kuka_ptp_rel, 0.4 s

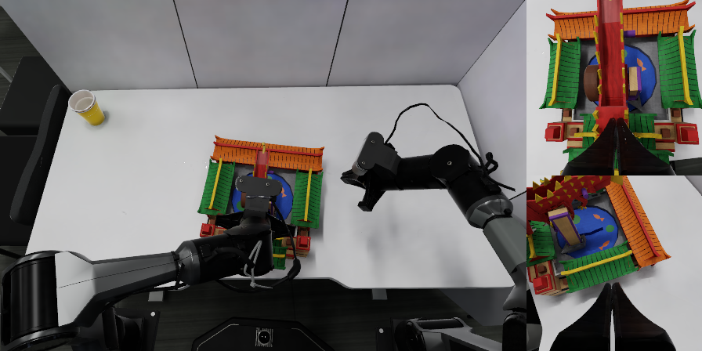R joints 6 81 -53 43 52 -84, 298 -166 206, 28 58 -76, 90 -43 1, 0. L joints -71 94 -67 36 61 -78, 221 23 184, 50 1 -87, -12 -99 -9, 0. Camera 2 -5 852, 42 2 -91, 1 -100 -2

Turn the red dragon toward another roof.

; hold
